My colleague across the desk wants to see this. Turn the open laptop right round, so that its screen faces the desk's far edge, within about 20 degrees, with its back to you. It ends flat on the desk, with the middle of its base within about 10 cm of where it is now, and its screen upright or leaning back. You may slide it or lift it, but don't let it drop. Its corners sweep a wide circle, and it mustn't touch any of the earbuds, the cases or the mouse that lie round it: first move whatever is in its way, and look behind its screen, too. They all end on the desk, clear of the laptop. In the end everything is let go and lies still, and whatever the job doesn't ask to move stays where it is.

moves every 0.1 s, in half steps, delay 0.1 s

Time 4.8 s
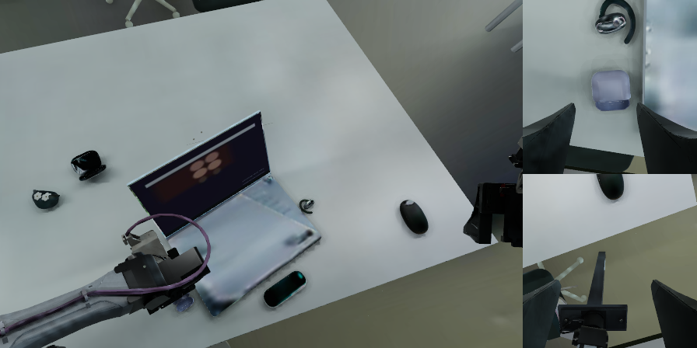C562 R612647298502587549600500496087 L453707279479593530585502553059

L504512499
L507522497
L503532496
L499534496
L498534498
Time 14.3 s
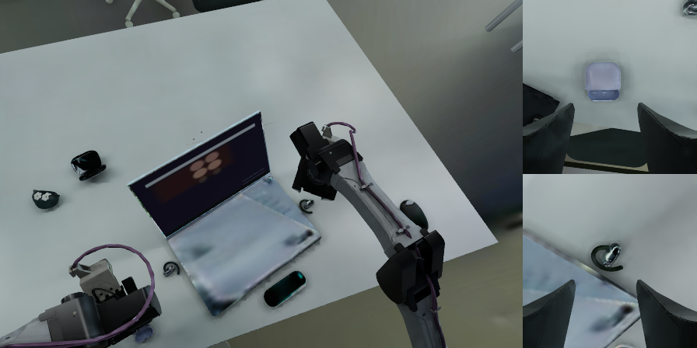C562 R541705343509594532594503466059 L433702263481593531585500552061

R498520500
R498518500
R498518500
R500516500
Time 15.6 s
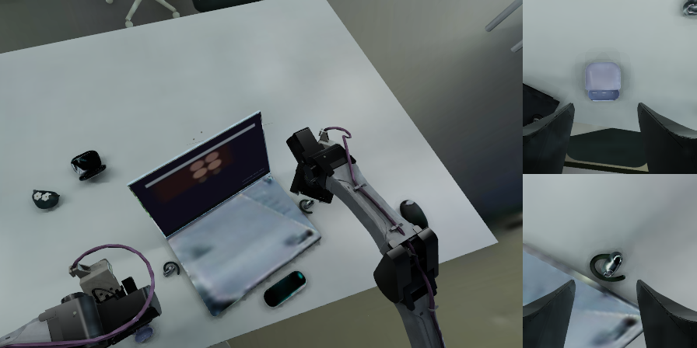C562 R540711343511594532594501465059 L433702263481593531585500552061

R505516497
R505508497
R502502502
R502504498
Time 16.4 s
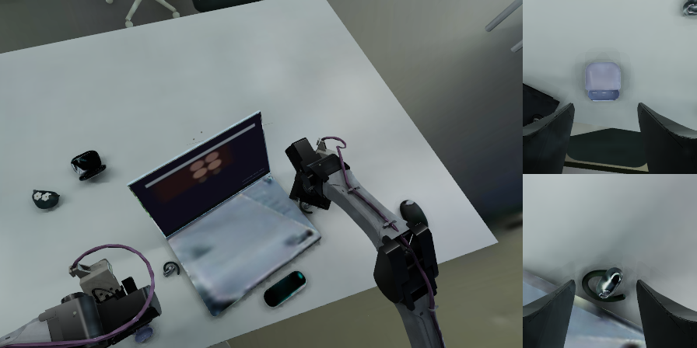C562 R541721342512594531594500465059 L433702263481593531585500552061

R502500500
R502496500
R504496499
R504496499
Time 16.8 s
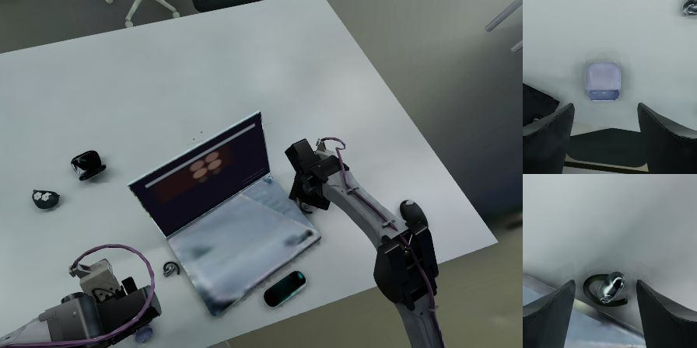C562 R540722343512594532594500465058 L433702263481593531585500552061

R502494498
R502496498
R504496499500498500494
R504494499500498500494
R502496498498498502487
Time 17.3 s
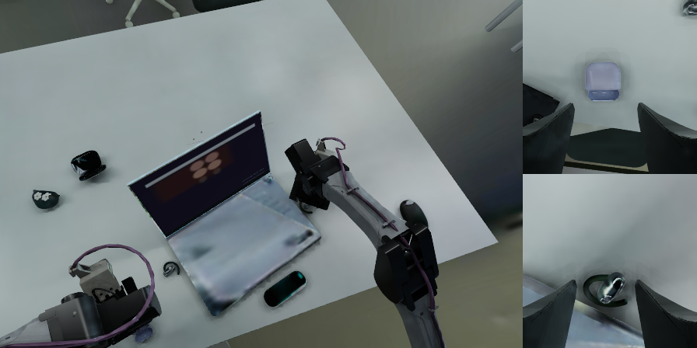C562 R540722343512594532594500465055 L433702263481593531585500552061

R503496496498498502487
R501496496498498502487
R501496496498498502487
R499496496498498502487
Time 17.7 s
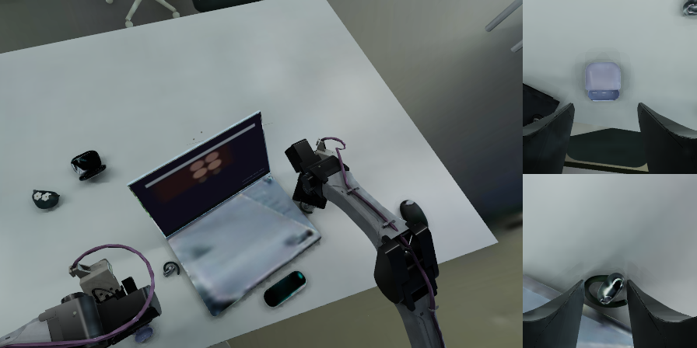C562 R541722343512594533594500465040 L433702263481593531585500552061

R499496496498498502487
R499496496500498502487
R498496498500498502494
R498496498500500502494
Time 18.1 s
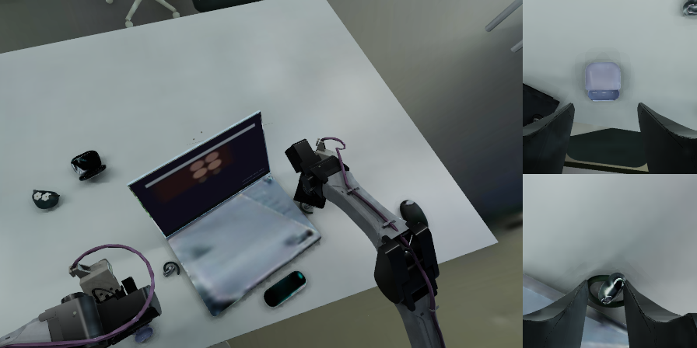C562 R541722343512594532594500466033 L433702263481593531585500552061

R498496498500500502494
R498496500500500500504
R498496500
R500496500
R500496502
R500496502
R500496500
R498496502
R498496502
R500496502
R499496504
R500496502
R498496502
R498476502
R500458502
R519446517
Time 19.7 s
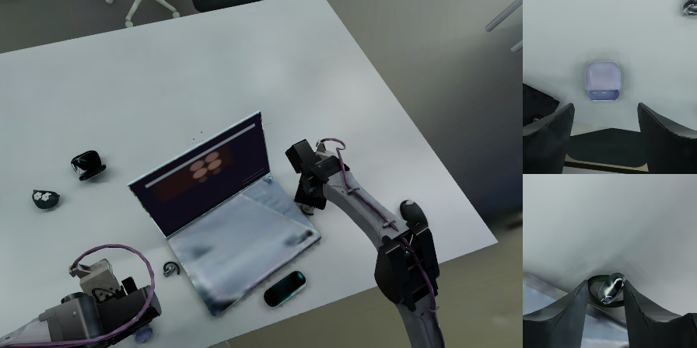C562 R541721341512595529594498466033 L433702263481593531585500552061

R537442536510500504500
R564452541508500501500
R584456544510500502500
R582460542510500500500
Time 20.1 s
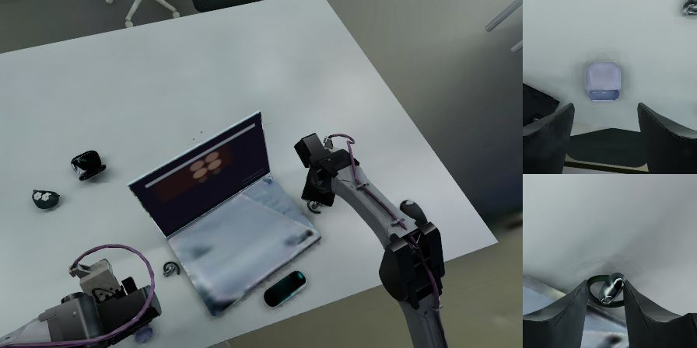C562 R547718343511596527594499466033 L433702263481593531585500552061

R580470534510498500500
R571484526506496499500
R564492519504494499500
R554498517505496497500
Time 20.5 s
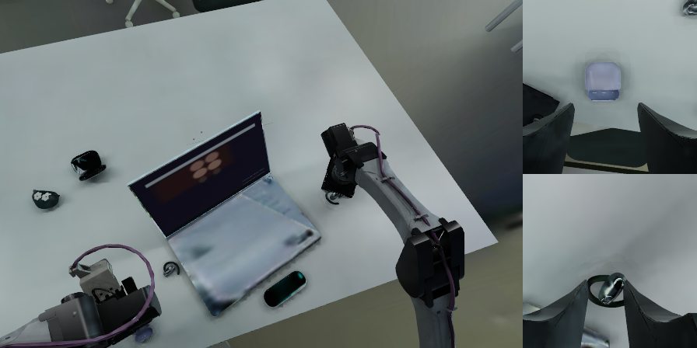C562 R558715347511595529593501464033 L433702263481593531585500552061

R542500513507496497500
R529496511507496497500
R519498509504496499500
R511498510506498499500
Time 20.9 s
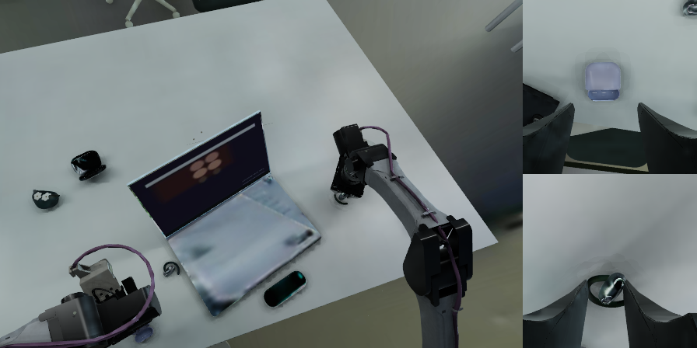C562 R565718349511595529594500466033 L433702263481593531585500552061

R509502510506498499500
R509506506
R509504508
R509506508505500497500
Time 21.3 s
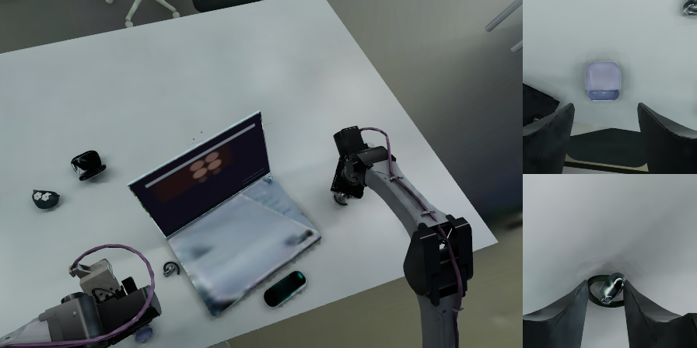C562 R565720349510595530594501467033 L433702263481593531585500552061

R509504508
R509502508
R509500508
R511500506
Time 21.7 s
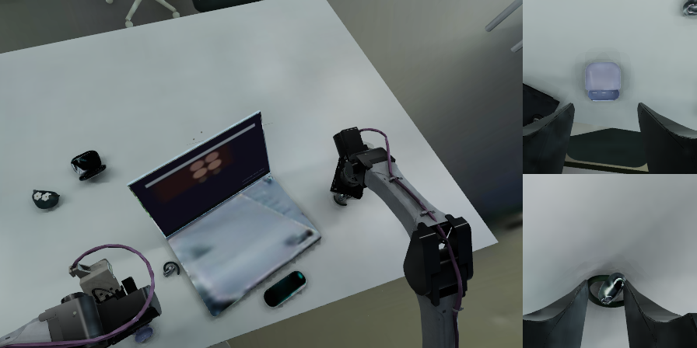C562 R565721349509595530594501467033 L433702263481593531585500552061

R509500506
R510500504
R509496506
R509496506
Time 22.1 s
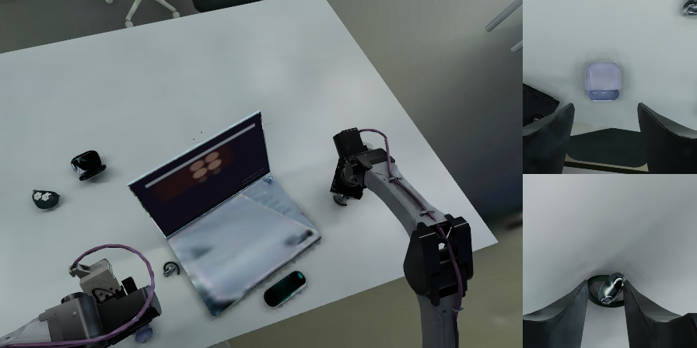C562 R566722349510595531594501467033 L433702263481593531585500552061

R508496503
R504496503
hold
R498496500
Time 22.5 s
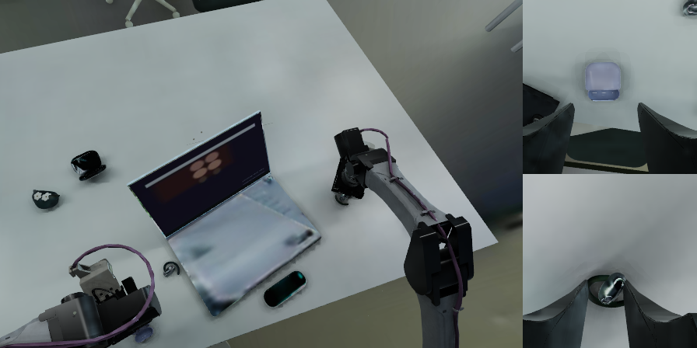C562 R567722350511594531594500467033 L433702263481593531585500552061

R498496500
R498496500
R498496502
R498496502
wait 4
R498498502502500502528 L503500507500508500500
R498498502502500502528 L506500511500516500500
R498474500500500500518 L509500520500530502500
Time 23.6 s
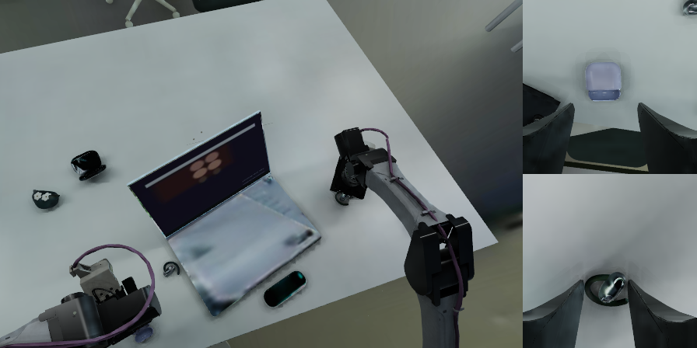C562 R567721350511594532594500467050 L433702263481593532586500551061

R499454496 L512502524498540502500
R498436512504500499500 L512502526497550504500
R494424534512498498500 L512502524495554505500
R495442530512498498500 L512504524495558507500
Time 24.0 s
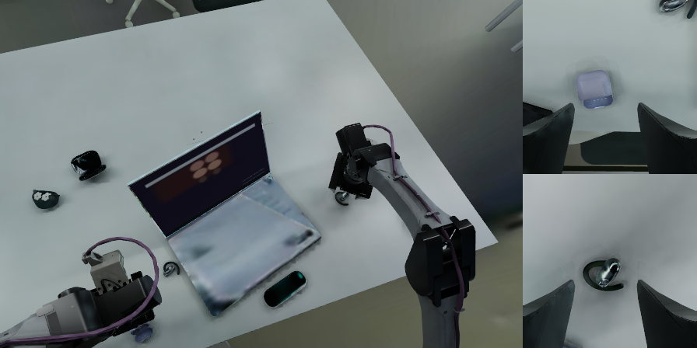C562 R567717348512595529594498467060 L435702266487593535592498538061

R499470520508500499500 L512504526493560507500
R501496506 L514504527495560507500
L514504527495562507500
L515504529495562505500
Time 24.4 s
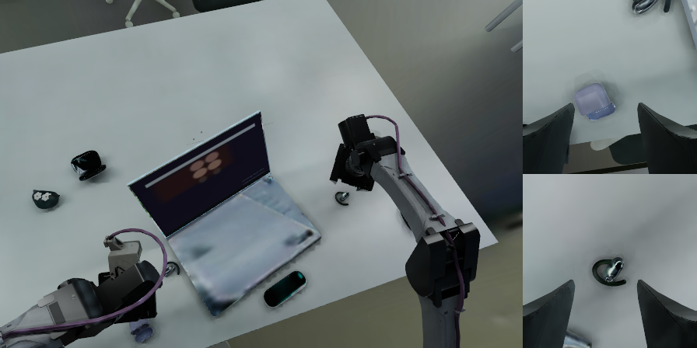C562 R567710352512593534594500467060 L438702272496593536600500509061

L515504531495562503500
L517504531495562503496
L519506530496562501500
R500504502 L519506530498562502500
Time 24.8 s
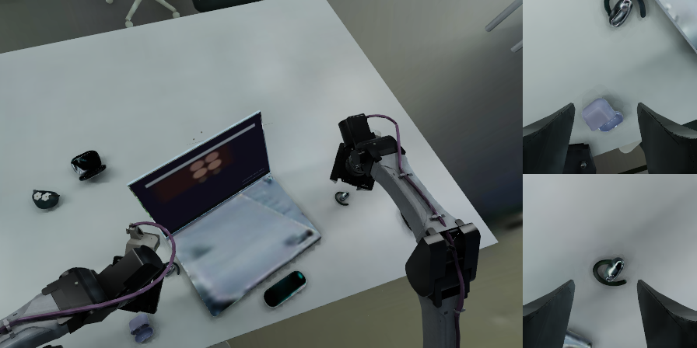C562 R567709352512593535594501467060 L440703277505594535598502481059

R500506500 L517506529498562502500
R500508500 L517506529496562499500
R500510498 L517506529496562499500
R500510498 L518506527496562499500
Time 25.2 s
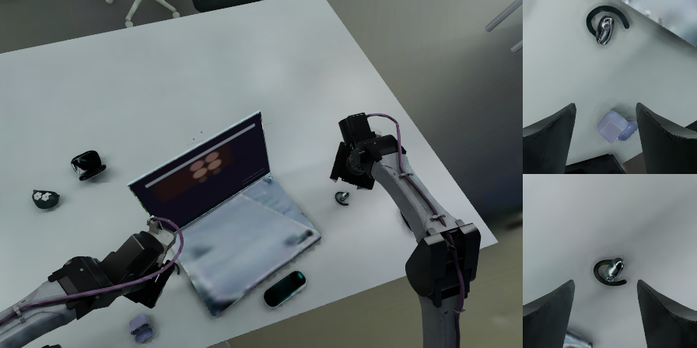C562 R567708352512593535594501467060 L442704282514594531589503454058

R500510498 L520506528498562498500
R500510498 L520506528498562498500
R500510498 L520506526498562498500
R500510498 L520506526499562496500
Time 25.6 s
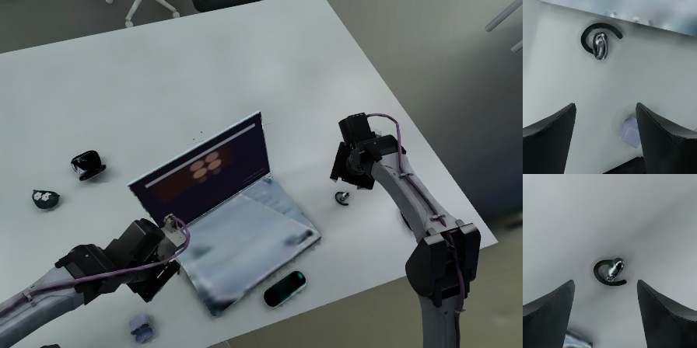C562 R567708352512593535594501467060 L443705286520595525572503431058

R500510498 L518508525499560496500
R500508498 L518508525499560494500
R500508498 L520510524501558494500
R500508498 L517508517499546494500
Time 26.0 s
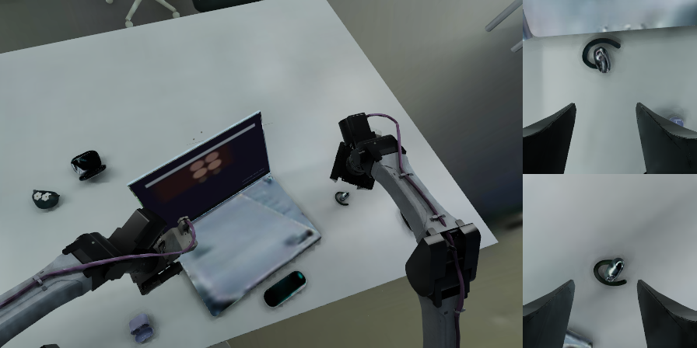C562 R567709352512593535594501467060 L445706289526595518551502414058

R500508498 L516508515499540494500
R500504498 L516508515499538494500
L514508512499536494500
L512512510499534494500
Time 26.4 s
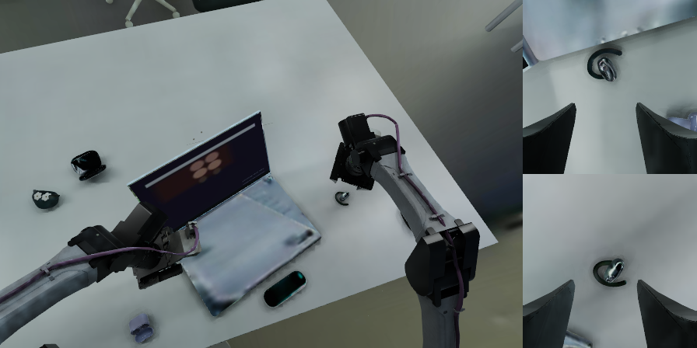C562 R567709352512593535594500467060 L446706292530594514535503406058

L512516510499532494500
L513514508497524493500
L511510506497516493500
L511504506499508494500
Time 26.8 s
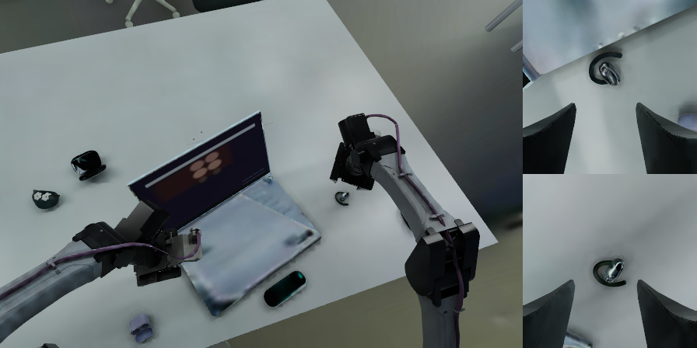C562 R567709352512593535594500467060 L446708293532594509520503402058

L512502504499506494500
L512502504497504493500
L512502504497502493500
L510502504
